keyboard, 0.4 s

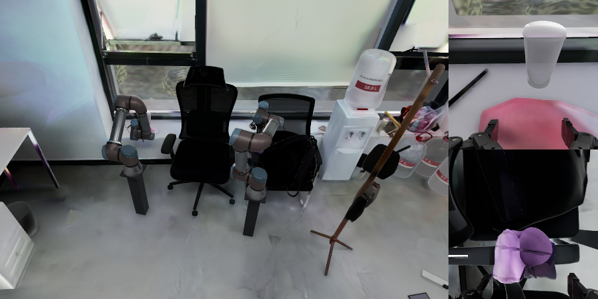R 359 1521 1830, 0 100 0, -2 0 -100, 88. L -728 1849 2302, -3 71 71, 100 0 5, 77. Camera 1932, 4 68 74, 100 -5 0

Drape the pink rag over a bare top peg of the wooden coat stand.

L> f12 w12 x19
